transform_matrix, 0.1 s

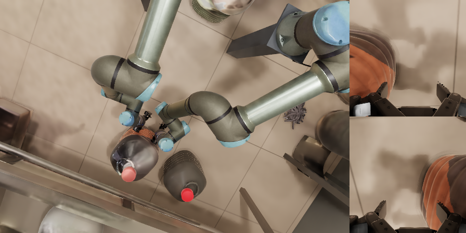R -707 -43 154, -11 16 -98, -98 12 13, 87. L -685 44 165, -17 -36 -92, 98 -19 -10, 87. Camera -314 85 1531, -18 -14 -97, 43 -90 5
right matrix: -0.144 -0.983 -0.114 -0.707 -0.979 0.125 0.162 -0.043 -0.145 0.135 -0.980 0.154; gripper: 0.087
left matrix: 0.141 0.976 -0.168 -0.685 0.913 -0.194 -0.359 0.044 -0.383 -0.103 -0.918 0.165; gripper: 0.087

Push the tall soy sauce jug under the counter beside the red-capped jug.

right matrix: -0.147 -0.980 -0.132 -0.723 -0.977 0.123 0.171 -0.037 -0.152 0.154 -0.976 0.172; gripper: 0.088
left matrix: 0.138 0.973 -0.185 -0.704 0.913 -0.197 -0.358 0.049 -0.385 -0.120 -0.915 0.181
